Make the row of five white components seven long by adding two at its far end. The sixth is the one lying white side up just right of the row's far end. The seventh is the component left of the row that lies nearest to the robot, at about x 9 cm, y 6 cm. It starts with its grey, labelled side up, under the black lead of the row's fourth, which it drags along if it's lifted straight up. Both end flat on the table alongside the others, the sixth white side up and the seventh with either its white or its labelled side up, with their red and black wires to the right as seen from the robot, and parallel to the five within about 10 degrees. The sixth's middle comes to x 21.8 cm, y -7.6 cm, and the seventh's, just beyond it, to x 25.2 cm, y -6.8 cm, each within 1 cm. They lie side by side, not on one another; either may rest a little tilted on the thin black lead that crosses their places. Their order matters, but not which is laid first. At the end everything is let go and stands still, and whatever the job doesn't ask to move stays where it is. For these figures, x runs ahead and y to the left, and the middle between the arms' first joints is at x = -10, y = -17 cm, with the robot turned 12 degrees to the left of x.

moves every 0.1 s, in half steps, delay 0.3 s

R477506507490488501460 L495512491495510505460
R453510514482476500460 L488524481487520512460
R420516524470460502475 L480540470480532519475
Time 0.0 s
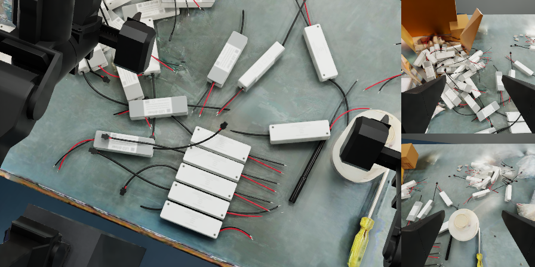C577 R572686290527565571593501464087 L470685335529564571593499463087

R399520528460450503500 L475548463475538523500
R395528529458440499509 L473552457473542525509
R405536528459436495500 L473552457473544525500
R426548523463434490500 L473554457475546525500
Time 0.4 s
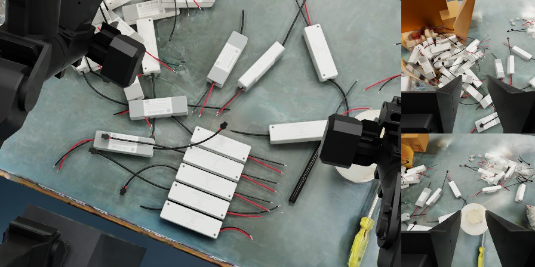C577 R561688292513576564598498483043 L467691331533574559586503449043

R440556519466432488500 L471558457475546525500
R459564515474430483500 L470564455477548523500
R469568514478430483500 L472568453480552519500
R481574512481428480500 L472572455486552514500
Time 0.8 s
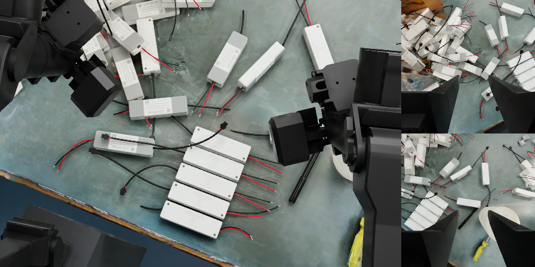C577 R544696297492591540596496529044 L461702321533589532565503424045

R489576509483428480500 L475574457491552509500
R493578509485428480500 L477576458497550504500
R493578509483428480500 L479576460500550500500
R493578509483428478500 L482570464500546498500
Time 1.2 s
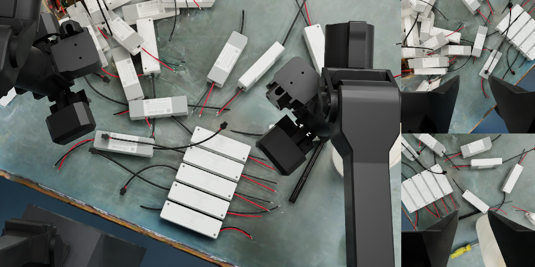C577 R539710299487597520570495572044 L455716311530595509534498406045

R495578511485428478500 L482566468500544496500
R495570509488434481500 L487552475502534498500
R495566507488440483500 L490540481502526498500
R498536504493466491500 L495518491502512498500
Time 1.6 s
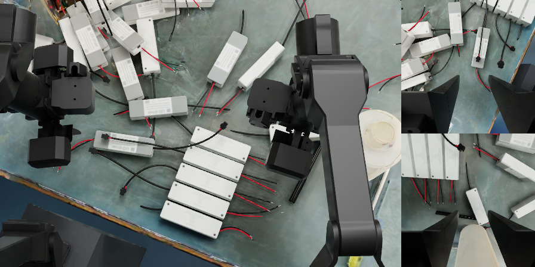C577 R538725301494600503525498597044 L450730303532595497501497400045

R500512502498488496500 L498506498
hold
R500498504
R500498502
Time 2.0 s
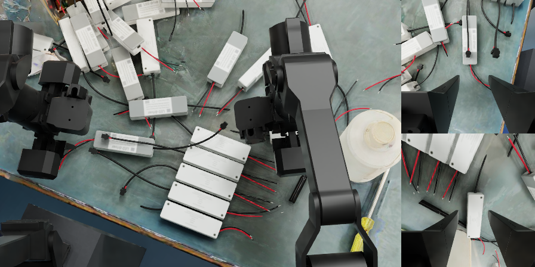C577 R538736302503600496491504600044 L448737299533594493486497401045

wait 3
R498514504498502496500 L512516501
R497530506495502493500 L524534501
R493542507493502491500 L532544500
R495546507493502491500 L532546502
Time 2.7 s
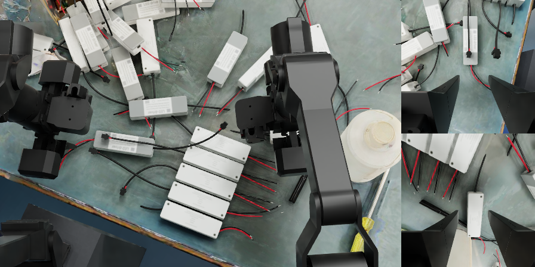C577 R538736302503600496492504600044 L448737299533594493486498401045

R497538504498502496500 L528536501
R500528502 L522526499
R500514500 L512512499
R500506500 L504504500
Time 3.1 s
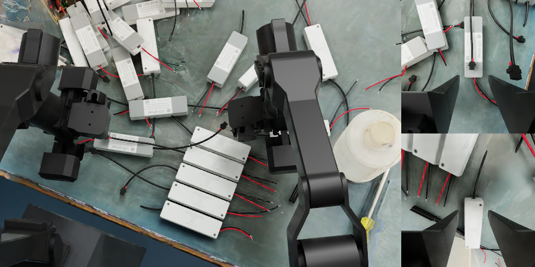C577 R537743303508599492493508599044 L454745300533594494486498401045

hold
hold
hold
R498502500500500500475 L498502498498500502475
